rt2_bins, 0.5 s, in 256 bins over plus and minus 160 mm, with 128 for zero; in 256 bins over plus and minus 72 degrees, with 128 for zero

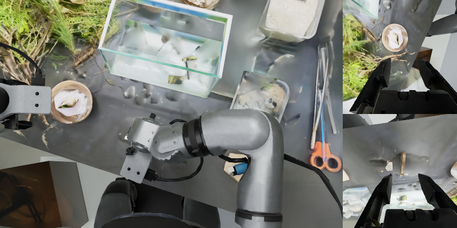R 205 19 66, 3 -1 -100, 37 93 0, 55. L 257 251 158, 4 -23 -97, -100 -2 -4, 55. Camera 146 5 850, 15 -4 -99, 1 -100 5

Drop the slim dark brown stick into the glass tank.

0 126 125 110 128 128 126 136 128 128 128 128 128 128 79
